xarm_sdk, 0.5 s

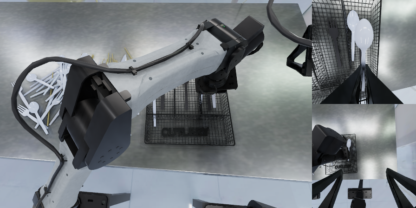R 271 -274 319, 49 1 -87, 1 -100 -1, 98. L 348 -155 87, 20 -19 -96, 3 -98 20, 9. Camera 62 -25 560, 43 8 -90, 8 -100 -5
right.set_servo_cartesian([270.7, -274.0, 318.6, -179.7, -29.5, 0.4])
right.set_gripper_position(849)
left.set_servo_cartesian([348.1, -155.5, 86.6, 168.3, -11.1, 3.9])
left.set_gripper_position(80)

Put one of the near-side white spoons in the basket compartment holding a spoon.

right.set_servo_cartesian([270.7, -274.0, 318.6, -179.6, -29.5, 0.4])
right.set_gripper_position(850)
left.set_servo_cartesian([353.0, -163.2, 45.3, 170.5, -11.4, 5.4])
left.set_gripper_position(30)
